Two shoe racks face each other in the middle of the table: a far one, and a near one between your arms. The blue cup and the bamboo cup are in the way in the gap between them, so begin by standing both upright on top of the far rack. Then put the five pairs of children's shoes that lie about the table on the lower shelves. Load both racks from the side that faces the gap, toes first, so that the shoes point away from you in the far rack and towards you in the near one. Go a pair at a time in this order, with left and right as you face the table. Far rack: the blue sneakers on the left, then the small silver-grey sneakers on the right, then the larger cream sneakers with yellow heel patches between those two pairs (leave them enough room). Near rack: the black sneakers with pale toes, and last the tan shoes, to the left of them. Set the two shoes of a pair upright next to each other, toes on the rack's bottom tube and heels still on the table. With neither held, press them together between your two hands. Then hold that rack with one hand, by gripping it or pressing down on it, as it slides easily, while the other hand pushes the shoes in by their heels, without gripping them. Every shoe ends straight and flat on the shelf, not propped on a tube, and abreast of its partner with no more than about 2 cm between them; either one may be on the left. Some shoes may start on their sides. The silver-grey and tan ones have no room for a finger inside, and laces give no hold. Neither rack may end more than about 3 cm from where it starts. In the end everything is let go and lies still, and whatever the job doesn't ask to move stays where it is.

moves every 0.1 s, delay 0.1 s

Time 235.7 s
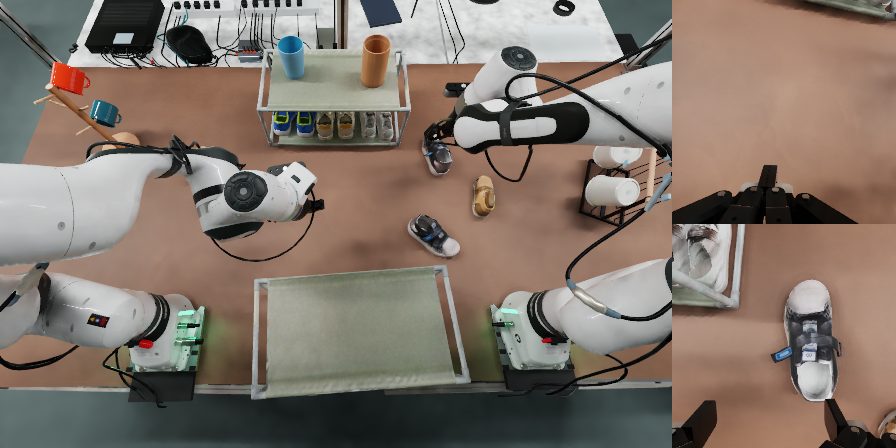C570 R582700389493599514599506510089e622568291 L479692331523593529597475503000e385563263

R524530502500498493500 L491494452486505492500
R512524508501498495500 L490498448484506491500
R506513511502499497500 L491504445482506491500
R504504512 L491510442481506491500
R504497512 L494516444481506490500
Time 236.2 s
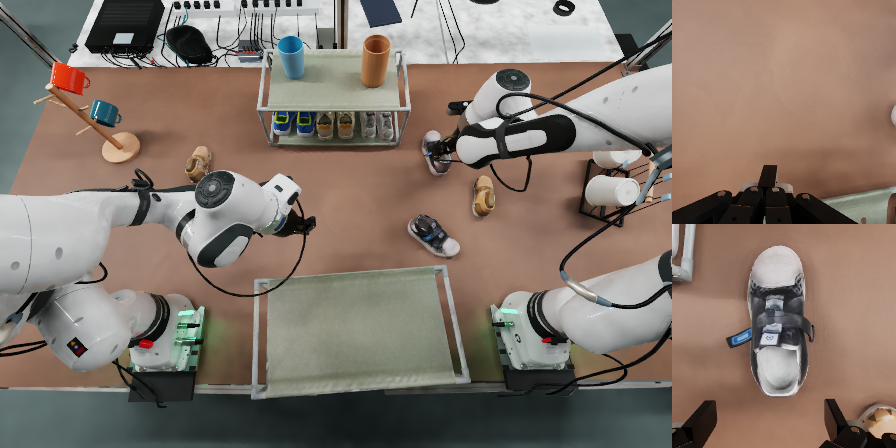C570 R588711387497599511599502512089e621569295 L476693313535593508593465507000e378562259

R504493512 L497520447481506490500
R504492512 L503524456482506490500
R504492511 L509528463483506491500
R503493510 L513527477488506494500
R502495507 L517524488491505496500
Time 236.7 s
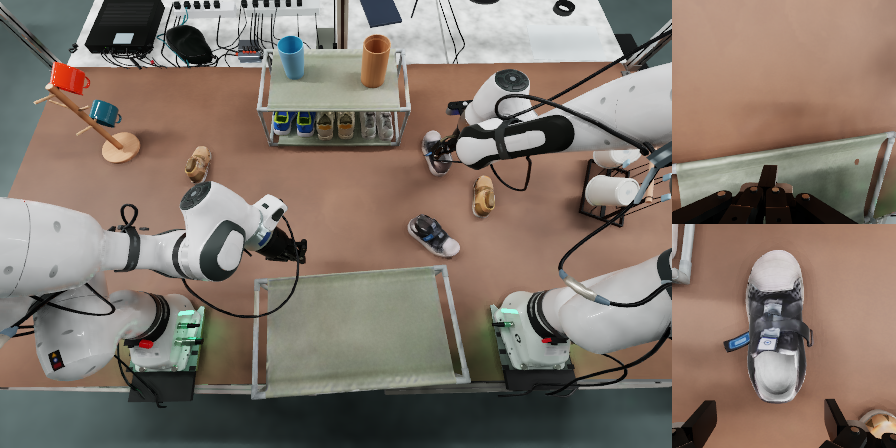C570 R588710389498599513599500513089e621570295 L474701297546588486589456513000e377562263

R501497503 L519516496495504497500
L518510499497503497500
L516505499498503497500
L513503498499503497500
L512501498499503497500
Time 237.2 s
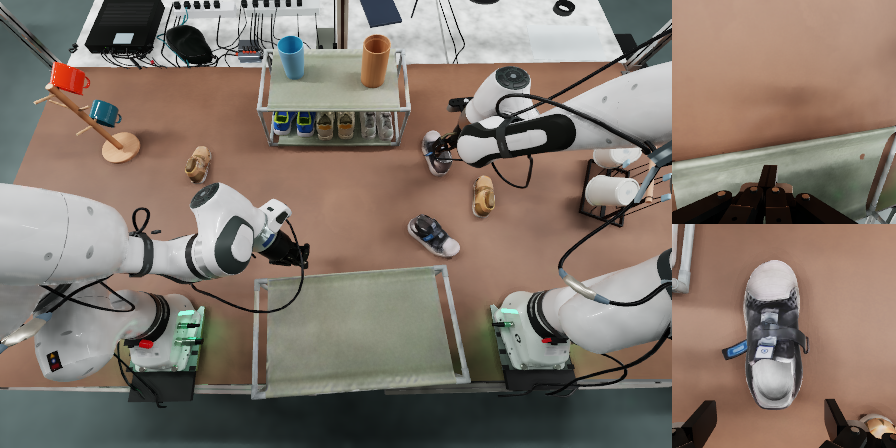C570 R589709390498599514599500512089e622570295 L476705296546587482589456514000e383563266

L511501497499503498500
L509502498499503498500
L507503499
L504503500
L501502500
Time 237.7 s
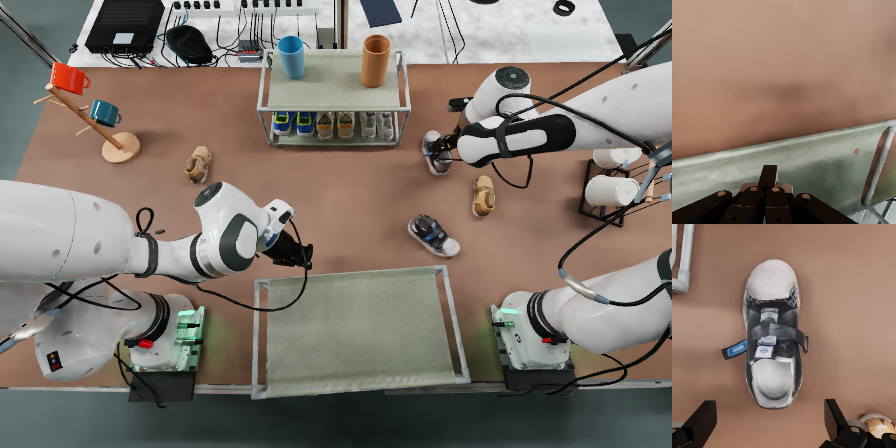C570 R589709390498599514599500512089e622570295 L479705296547586480588454513000e384563267

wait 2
L499498500
L499498500
L499498500
L499498500
L499498499
L499498499
L499498499
R500505501 L499498499
R500511502 L499498499
R500527504 L499498499
R500543506 L499498499
